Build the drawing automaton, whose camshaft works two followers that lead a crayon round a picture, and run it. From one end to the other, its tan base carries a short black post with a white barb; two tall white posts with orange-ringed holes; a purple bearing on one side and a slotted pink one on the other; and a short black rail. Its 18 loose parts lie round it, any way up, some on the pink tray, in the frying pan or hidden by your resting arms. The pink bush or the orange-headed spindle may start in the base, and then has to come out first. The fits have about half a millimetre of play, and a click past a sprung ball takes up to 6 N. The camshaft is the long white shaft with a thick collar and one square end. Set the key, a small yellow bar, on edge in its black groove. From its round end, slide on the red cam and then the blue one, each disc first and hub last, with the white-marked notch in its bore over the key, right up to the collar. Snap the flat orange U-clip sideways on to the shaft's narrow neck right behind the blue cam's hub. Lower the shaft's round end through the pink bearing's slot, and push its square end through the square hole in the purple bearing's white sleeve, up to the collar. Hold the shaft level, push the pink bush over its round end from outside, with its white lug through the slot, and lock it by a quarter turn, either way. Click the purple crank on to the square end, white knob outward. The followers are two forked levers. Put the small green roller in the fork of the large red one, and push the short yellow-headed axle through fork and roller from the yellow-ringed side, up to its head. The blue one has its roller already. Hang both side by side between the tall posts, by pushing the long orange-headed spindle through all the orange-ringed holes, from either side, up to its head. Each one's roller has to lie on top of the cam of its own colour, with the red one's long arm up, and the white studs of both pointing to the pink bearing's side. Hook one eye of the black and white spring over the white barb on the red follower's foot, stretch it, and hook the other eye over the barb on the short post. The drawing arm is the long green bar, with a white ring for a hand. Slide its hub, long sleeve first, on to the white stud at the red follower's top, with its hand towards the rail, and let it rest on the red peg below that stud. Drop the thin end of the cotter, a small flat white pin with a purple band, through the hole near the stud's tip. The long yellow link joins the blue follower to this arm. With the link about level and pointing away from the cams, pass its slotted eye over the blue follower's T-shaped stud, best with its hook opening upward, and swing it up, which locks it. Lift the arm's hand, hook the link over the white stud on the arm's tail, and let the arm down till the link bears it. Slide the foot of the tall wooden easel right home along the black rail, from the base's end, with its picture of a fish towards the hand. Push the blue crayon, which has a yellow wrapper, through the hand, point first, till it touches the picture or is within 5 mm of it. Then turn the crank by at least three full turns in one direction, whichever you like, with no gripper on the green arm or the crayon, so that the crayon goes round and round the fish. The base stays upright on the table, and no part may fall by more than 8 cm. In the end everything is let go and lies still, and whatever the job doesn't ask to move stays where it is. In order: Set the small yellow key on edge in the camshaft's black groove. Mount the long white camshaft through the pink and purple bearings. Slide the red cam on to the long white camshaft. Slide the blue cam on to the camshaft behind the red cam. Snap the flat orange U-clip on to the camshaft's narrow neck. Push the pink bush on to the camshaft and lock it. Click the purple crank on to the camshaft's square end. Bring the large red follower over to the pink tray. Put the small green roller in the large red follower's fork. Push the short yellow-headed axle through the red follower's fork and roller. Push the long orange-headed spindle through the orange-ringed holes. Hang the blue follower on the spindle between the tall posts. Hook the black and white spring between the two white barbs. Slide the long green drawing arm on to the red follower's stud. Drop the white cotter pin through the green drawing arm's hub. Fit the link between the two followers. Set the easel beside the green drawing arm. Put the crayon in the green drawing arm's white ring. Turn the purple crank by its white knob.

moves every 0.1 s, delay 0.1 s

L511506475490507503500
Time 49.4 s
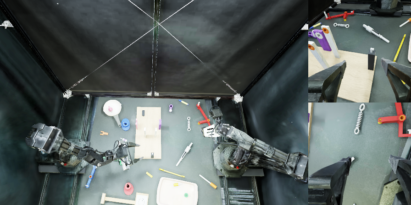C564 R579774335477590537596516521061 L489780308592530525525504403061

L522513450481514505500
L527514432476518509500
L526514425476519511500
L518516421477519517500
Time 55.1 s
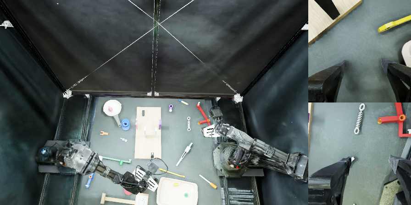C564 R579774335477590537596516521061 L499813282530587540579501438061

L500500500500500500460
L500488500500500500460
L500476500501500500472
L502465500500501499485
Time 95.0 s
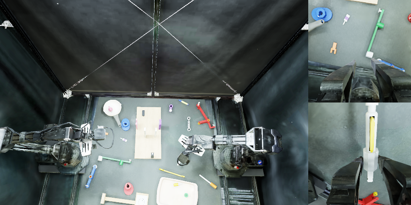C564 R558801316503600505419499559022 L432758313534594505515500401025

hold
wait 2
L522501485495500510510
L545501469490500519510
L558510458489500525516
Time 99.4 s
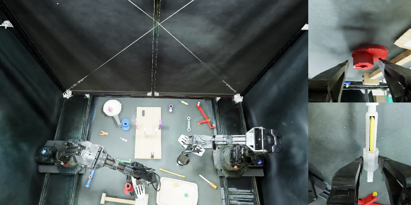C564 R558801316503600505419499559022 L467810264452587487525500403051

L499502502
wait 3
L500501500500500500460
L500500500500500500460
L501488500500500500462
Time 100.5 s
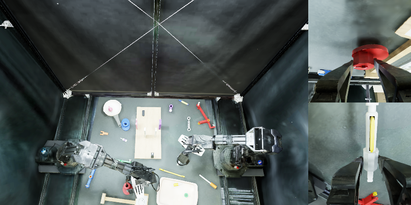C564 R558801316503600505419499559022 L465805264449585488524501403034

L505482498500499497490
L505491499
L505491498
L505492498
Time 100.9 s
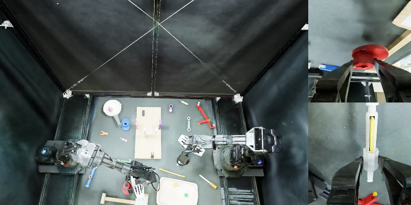C564 R558801316503600505419499559022 L465801264449585488524501403034

L505492499
L504494499
L502496499
hold
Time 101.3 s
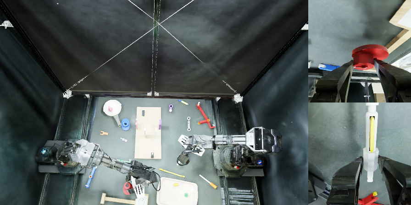C564 R558801316503600505419499559022 L466799264451586488525500403034

hold
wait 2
R492493493496514508490 L507504525509508491490
R483487488492528516490 L514508550518516483490
R478481484489536521490 L520505566523523478490
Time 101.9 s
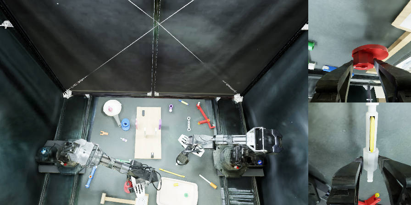C564 R556800315498600502426497567022 L468799268457590495521505402034

R478480483488538522490 L523501572525526478490
R479481482487538521490 L527492569526529479490
R479481483487538521490 L530484566527532480490
R479481483488535521490 L532475558527534482490
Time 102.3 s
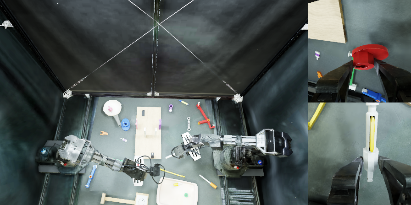C564 R548793310471596497467494594022 L478797292488594531495530405034

R479481483489533521490 L533471552527535484490
R487488488494520514490 L533466542527537486490
R495495493498507506490 L533463534528538488490
L531461521528538490490
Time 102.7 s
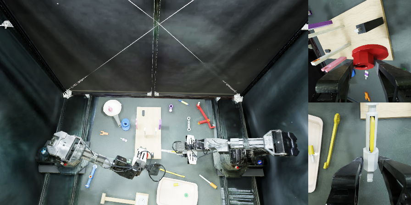C564 R541787305452588500502501600022 L491785309526579555468561427034

L529461512528538492490
L525463500528539494490
L522465492528539496490
L524480495524532498490
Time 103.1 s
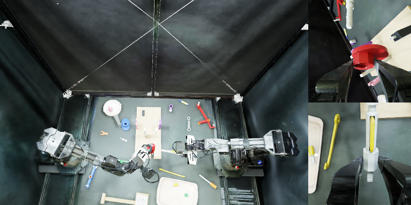C564 R541787305451587500502501600022 L502770312560556557452582469034

L529495501520525500490
L520506506513514502490
L509512509507505503490
L501515507504501504490
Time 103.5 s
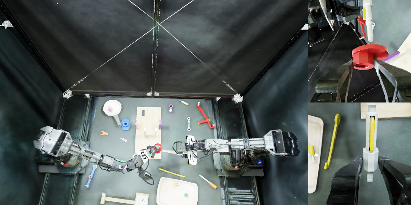C564 R541787304451587500502501600022 L510763310577543547452588499034

L499516504502500504490
L499516504502500504490
L499515505502500504490
L499512505502499503490
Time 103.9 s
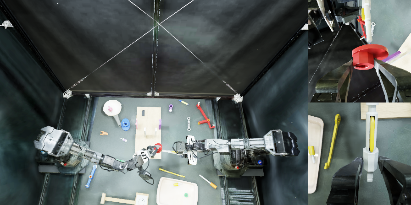C564 R541787304451587500502501600022 L510764310577543547451587501034

L499507503
L499504502
hold
hold
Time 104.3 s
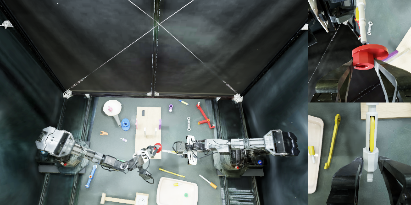C564 R541787304451587500502501600022 L510766311576544548449586502034

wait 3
L501501493500500499490
L501502486500500497490
L504502485
L506501485
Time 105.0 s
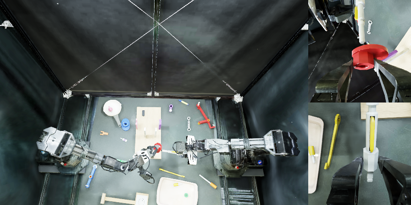C564 R541787304451587500502501600022 L510767310576543549450587501034

L505500490
L504496493
L504494493
L504494493
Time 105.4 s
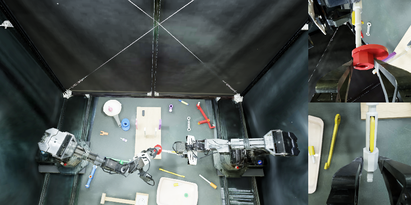C564 R541787304451587500502501600022 L510769309576543549450587502034

L504494493
L504494493
L503495494
L502497496
L501498498
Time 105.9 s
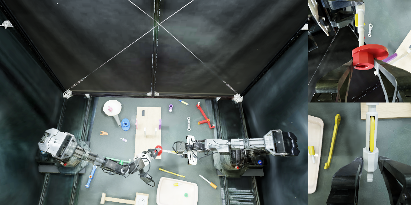C564 R541787304451587500502501600022 L511768307577542549451587502034

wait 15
L500501500
L501500499
hold
hold
L502502500
L504502500
L505504500
L507505500
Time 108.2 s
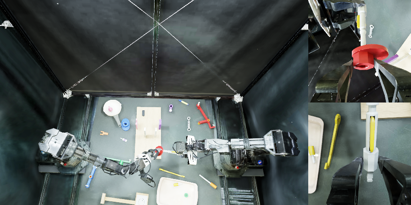C564 R541787304451587500502501600022 L512768307577542548452588502034

L507505501
L507505502
L505503501
L502503502
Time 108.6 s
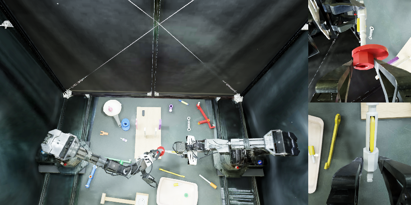C564 R541787304451587500502501600022 L514769307577542548452587502034

hold
L501501501
L501501502
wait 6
L499501502
hold
hold
hold
L506504500
L512508499
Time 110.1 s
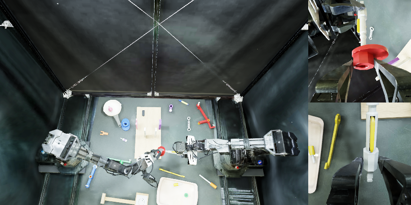C564 R541787304451587500502501600022 L515769307577542548452587502034

L516510500
L516509499
L513506499
L509503498
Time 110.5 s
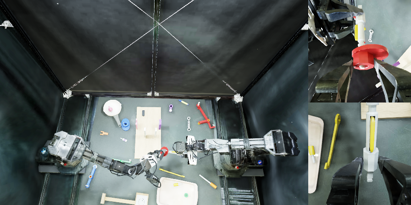C564 R541787304451587500502501600022 L519773307577542548451587503034

L505501500
L503500499
hold
L501499499
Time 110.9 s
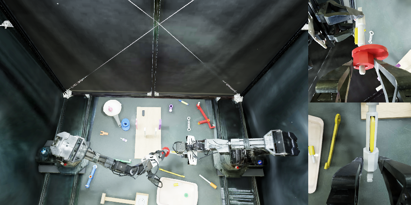C564 R541787304451587500502501600022 L521774307577542548451587503034

L501499499
L501498499
hold
hold
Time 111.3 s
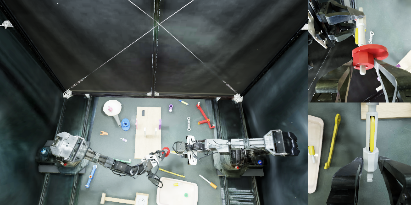C564 R541787304451587500502501600022 L521773307577542548451587502034

hold
L503501499
L507503500
L509506500
L509505500500499501490
L509505499
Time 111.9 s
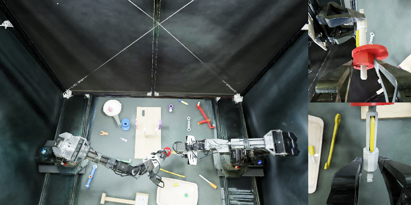C564 R541787304451587500502501600022 L523774307577542548452587502034

L507505499
L507504499
L507504500
L504503499
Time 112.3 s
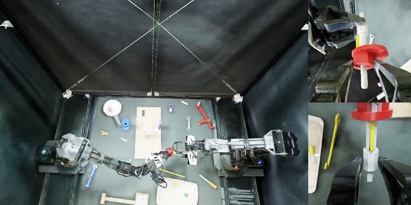C564 R541787304451587500502501600022 L526776307576542549451587501034

L502502500
hold
hold
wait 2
L504502500
